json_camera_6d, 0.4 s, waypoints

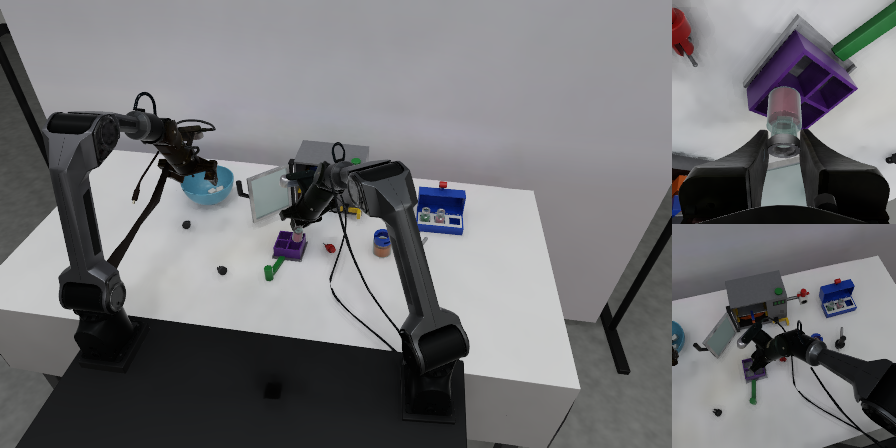R -95 -1 1246, -38 46 80, -85 18 -50, 22. L -357 -118 1266, 11 38 92, -99 -7 15, 86. Camera 888, 0 -76 -65
{"right": {"position": [-0.095, -0.001, 1.246], "rotation": [0.373, 0.871, -0.319, -0.847, 0.178, -0.501], "gripper": 0.022}, "left": {"position": [-0.357, -0.118, 1.266], "rotation": [-0.124, 0.922, -0.366, -0.986, -0.073, 0.150], "gripper": 0.086}}

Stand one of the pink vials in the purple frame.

{"right": {"position": [-0.096, -0.010, 1.248], "rotation": [0.359, 0.884, -0.298, -0.842, 0.169, -0.513], "gripper": 0.015}, "left": {"position": [-0.357, -0.118, 1.266], "rotation": [-0.124, 0.922, -0.367, -0.986, -0.072, 0.150], "gripper": 0.086}}
